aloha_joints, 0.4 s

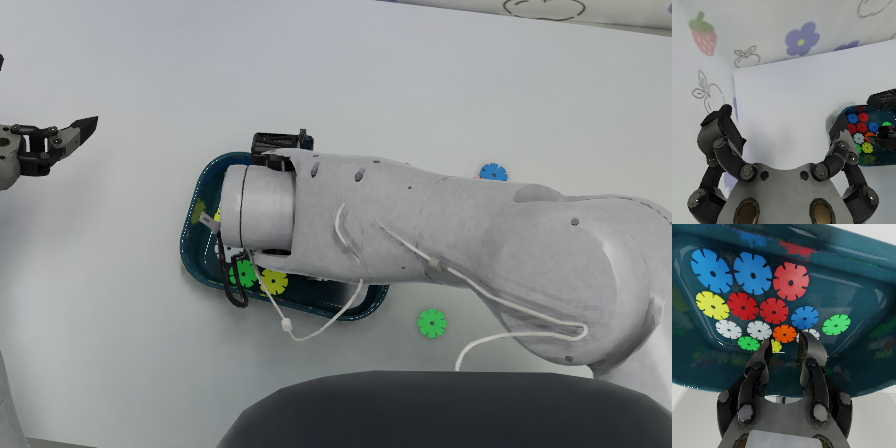R joints 9 -110 -50 -65 95 45 15, 342 89 29, 0 0 -100, 0 -100 0, 34. L joints 83 -84 -117 -118 61 -35 -69, 458 347 219, 79 -21 -57, -27 -96 -2, 121. Camera 187 30 1020, 19 1 -98, 5 -100 0
[1.448, -1.470, -2.044, -2.053, 1.072, -0.606, -1.213, 1.00, 0.157, -1.912, -0.876, -1.137, 1.656, 0.793, 0.268, 0.28]

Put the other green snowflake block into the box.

[1.448, -1.470, -2.044, -2.053, 1.072, -0.606, -1.213, 1.00, 0.371, -1.787, -0.758, -1.408, 1.736, 0.859, 0.203, 0.33]
